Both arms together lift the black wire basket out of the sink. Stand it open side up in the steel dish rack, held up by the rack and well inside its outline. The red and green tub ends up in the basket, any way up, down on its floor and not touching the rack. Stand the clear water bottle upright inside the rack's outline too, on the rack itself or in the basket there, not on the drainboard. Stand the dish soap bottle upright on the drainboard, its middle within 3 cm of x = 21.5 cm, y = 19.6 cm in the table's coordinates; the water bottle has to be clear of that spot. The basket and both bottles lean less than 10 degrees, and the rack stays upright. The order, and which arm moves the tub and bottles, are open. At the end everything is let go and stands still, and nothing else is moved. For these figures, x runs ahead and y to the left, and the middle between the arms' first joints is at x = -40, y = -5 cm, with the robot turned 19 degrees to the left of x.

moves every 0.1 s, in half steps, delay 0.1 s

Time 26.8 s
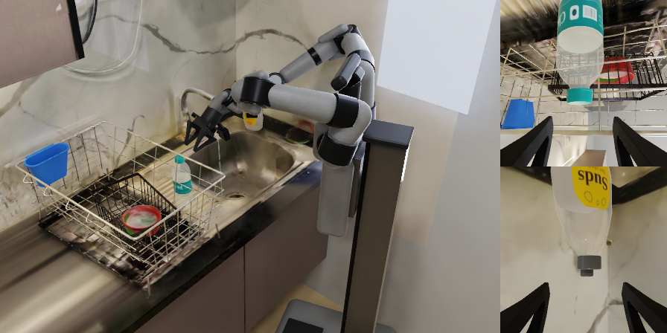C535 R500748737501556583400502500062e580679699 L451741625443568454562499422050e506666574

R494498511e490496495
R489490500 L501504497
R486482503503500507500
R493488503
R493488503
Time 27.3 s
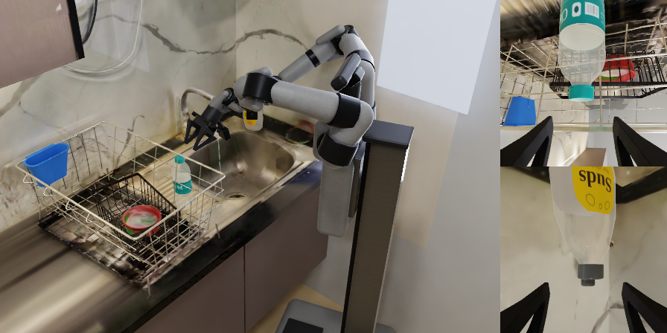C535 R500750739501554584400502500062e579680699 L451741626443568454562499422050e507665576

R494492502
R499496503
hold
hold
hold
R495500521 L487512490502500499513
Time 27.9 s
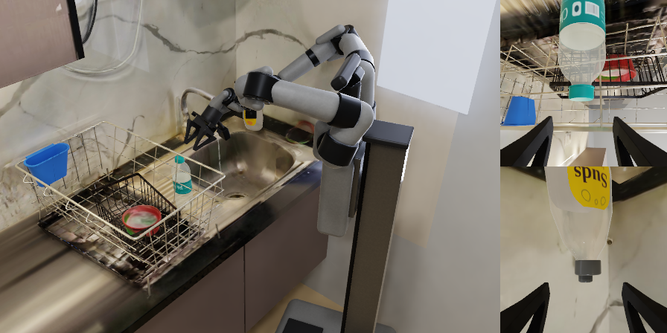C535 R499749740501554584400501500062e578680699 L451741626443568454562499422050e507665576

R490502540502498499500 L474524482502500499513
R493518554 L466536473499500498508
R500536554 L462546468e486518497
R502538544 L469538476e491514499
R502532532499500498500 L477530481
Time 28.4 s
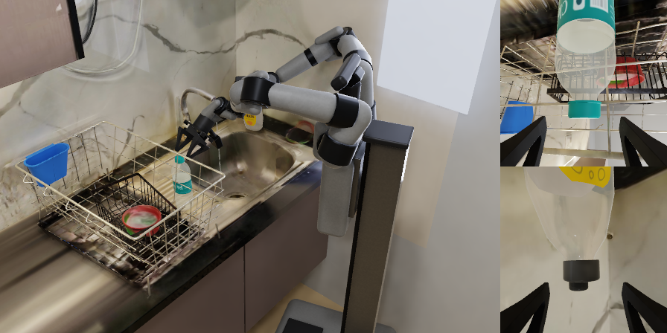C535 R498751753500552586400500501062e577682700 L442748619442567454563500422060e505667575

R498522512499498498460 L494518496501502497460
R499512498497498499460 L499510498501500497460
R498506494497498499460 L502504499500500500460
R496504495499498498470 L500504500500500500471
R496504495499498498470 L502504499499500498471
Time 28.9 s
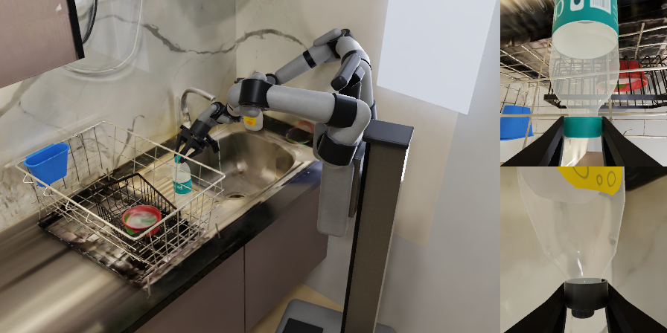C535 R498753755501552586400500501031e576683701 L442749619442568454562500422030e504669575

R498504494497498499470 L502504499499500498471
R501504497
hold
R501504497
R501504497
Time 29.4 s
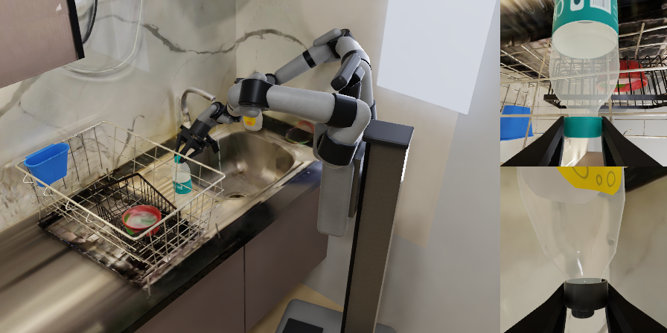C535 R497753755500552585400500500031e576683700 L442749619442568454562500421030e505668575

hold
R497484488500498500490 L504478505502502499490
R493468477500496500490 L507454512502506499490
R485460441500486500490 L523432536504518499490
R478456416500480500490 L539420562504526500490
R473468393502474499490 L545430570504532500490
R469472388504472500490 L543444567504532499490
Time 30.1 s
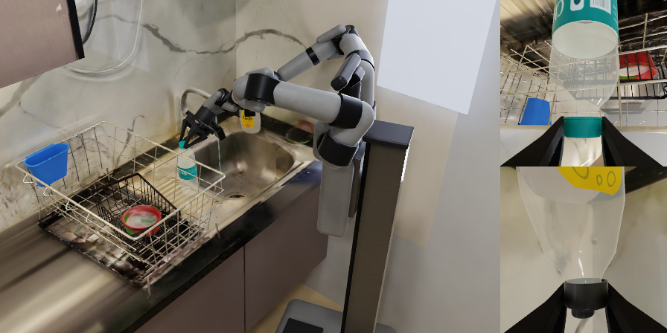C535 R494749740490555583401501487031e579679699 L446738628438570464551501414030e509663571

R466482382503472501490 L526440550504530499490
R463482384503472501490 L510426541504532499490
R461486380503470501490 L482400520504532500490
R459490381503468501490 L464384506503530501490
R459490389501470504490 L443374486503524501490
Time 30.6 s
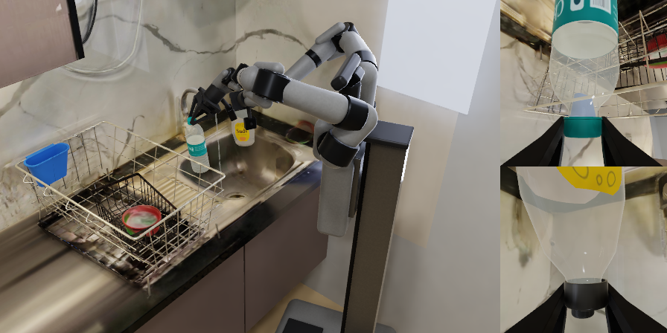C535 R486747710469555578408503462031e577676697 L450722639434574484523500403030e513658565

R458490398501470504490 L433372477503522503490e502500452
R457490418503472503490 L430380470501520504490e494506462
R454492432503470503490 L430394463498516501490
R444490451501470504490 L421410458497516499490
R435488466502472506490 L417410464499518503490
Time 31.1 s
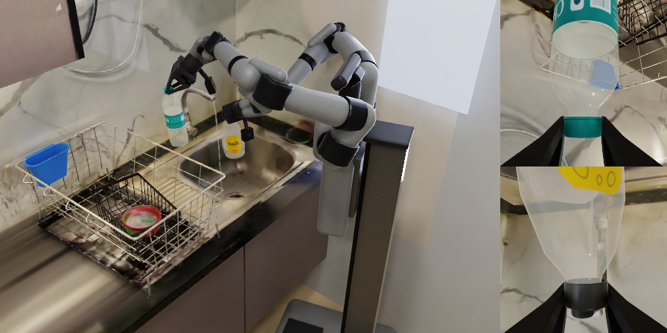C535 R475747688450555567421502439031e569677695 L434693633433574498503500400030e513657557

R411490471502474506490 L413434470499518503490
R394498465501474502490 L416462477498518501490e453530534
R381494454501476502490 L417502485500516500490e448540531
R382498452501480502490e419542487 L415534486501514502490
R381502450500480500490e417548481 L417574492498512501490
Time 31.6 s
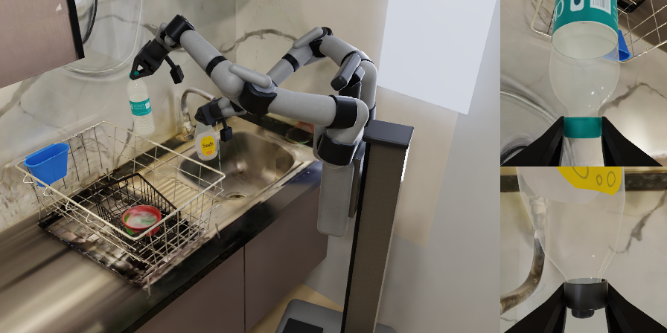C535 R450744679435553555436501423031e556681693 L411681625431572507489499401030e504664563

R380504453500480500490 L423588500501510502490
R381504454501482502490 L433602505501508502490
R381502450501482504490 L437608503503506501490e456570502
R395514451501484502490 L439604503503504503490e458574504
R405520456501486502490 L444608505503504503490
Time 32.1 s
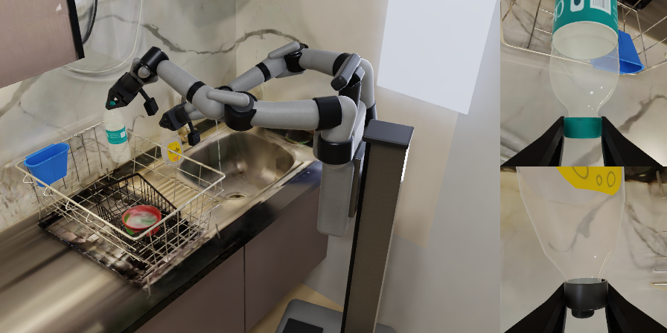C535 R421744669427553543449500414031e537691684 L391705622430570511483499401029e494678568

R428532466503488501490 L458600512503504503490
R444538473503490501490 L462586513
R467538483 L469568504503502503490
R484532491 L479558506e487542505
R492516497 L490542508e490534497
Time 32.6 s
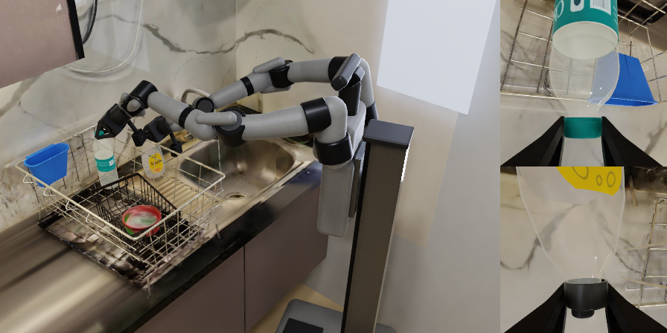C535 R406754661424554537456501410031e526699673 L380731621429569513482499402029e488692571

R495502504 L496532512
R498502505 L499508513
R498502505 L500504506
R498502505 L502502506
R498502505 L503502507
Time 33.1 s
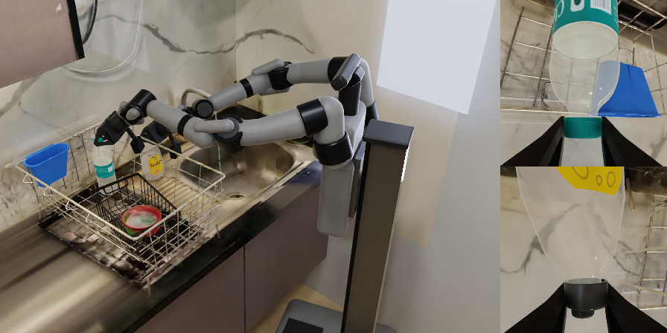C535 R406754661424553537456501410031e525700672 L380734622429569514482501402029e487695570

R500502504 L502502506
L502504506
L501502504
L501502504
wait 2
R498502501500500500533 L500502500500500500534
R498502501500500500533 L499500498500500500534
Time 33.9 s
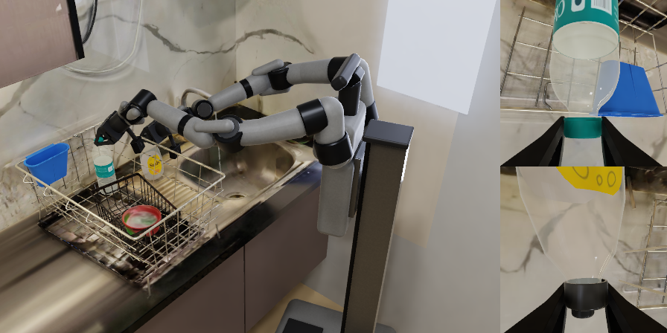C535 R406754662424552538456501410033e525700673 L380734622428568514481500402031e487695570

R513490495500500500528 L514486497500500500530
R527470481501500502508 L526458494501500502510
R545446473 L538422483
R557426475 L542400470500494506500
R556420478501502502528 L542392470500496506529
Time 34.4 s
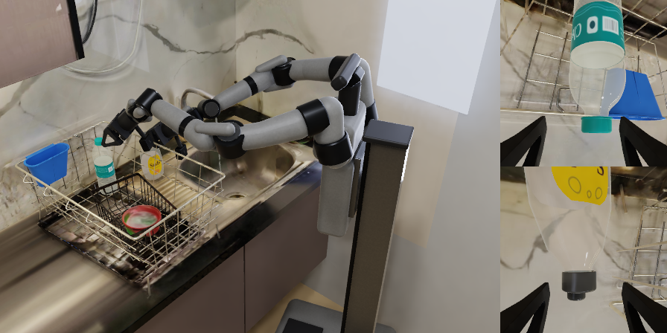C535 R413751657424553537457501410062e529697677 L388731623431571516478501402061e488694562

R551424482501502502528 L538396476500496506529
R539438489501502502515 L528418478500496504517e515476466
R529450491 L522432485e510484477
R516472498 L511458489
R506484498 L502480488
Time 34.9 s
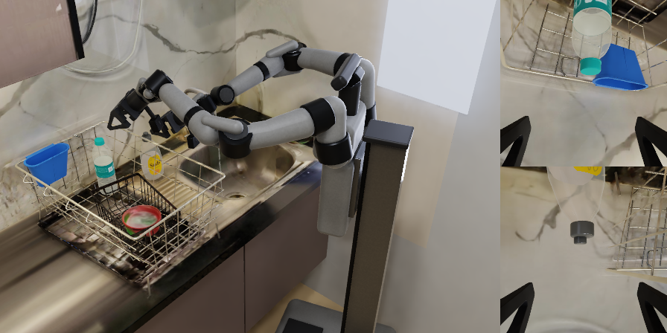C535 R423737653423553537457501410089e536688682 L397714620430569516479502402087e491688552

R502492499 L500482494
R501492497 L500482494
R501492497 L500482496
R501492497 L499482496
R501494497 L499484498
R501496497 L499488498
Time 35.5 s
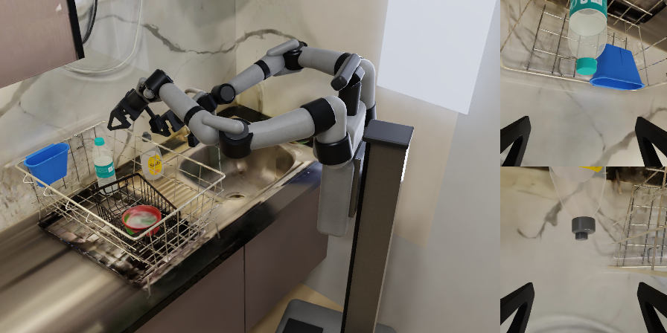C535 R423736653424552537456501410089e536687682 L397713619429569515480501402087e492687551

L499492498
L499496498
L500496500
hold
hold
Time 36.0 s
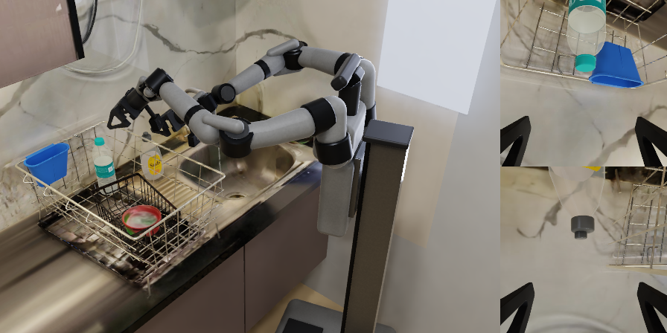C535 R423736653424552538456501410089e536686682 L397713619429569515480501402087e492687551

hold
hold
hold
hold
hold
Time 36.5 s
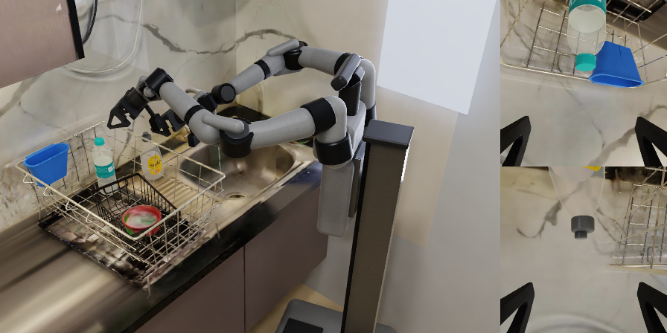C535 R424736653424552538456501410089e536686682 L397713619429569515480501402087e492687551

hold
hold
hold
hold
hold
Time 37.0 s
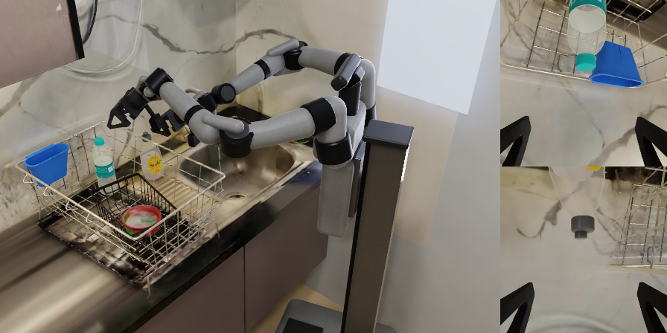C535 R424736653424552538456501410089e536686682 L397713619429569515480501402087e492687551

done
